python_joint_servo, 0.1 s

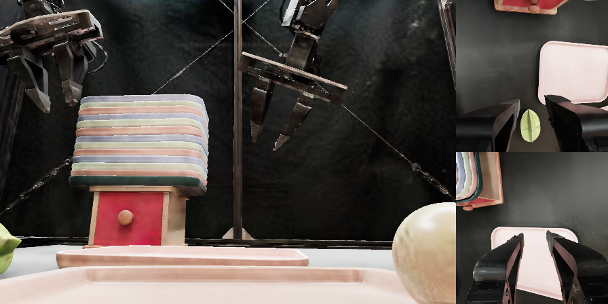R joints 1 4 17 -41 56 124, 109 -38 164, 51 31 -80, -12 -90 -43, 25. L joints 11 -39 42 6 69 -75, 60 248 201, 12 -30 -95, -9 -95 30, 24. Camera -310 15 36, 97 1 26, 0 -100 1
right.servo_j([0.021, 0.074, 0.300, -0.708, 0.974, 2.170])
right.gripper.move(0.025)
left.servo_j([0.192, -0.679, 0.735, 0.104, 1.210, -1.307])
left.gripper.move(0.024)

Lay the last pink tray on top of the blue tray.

right.servo_j([0.106, 0.122, 0.438, -0.815, 0.907, 2.396])
left.servo_j([0.075, -0.532, 0.857, 0.155, 0.972, -1.453])
left.gripper.move(0.025)
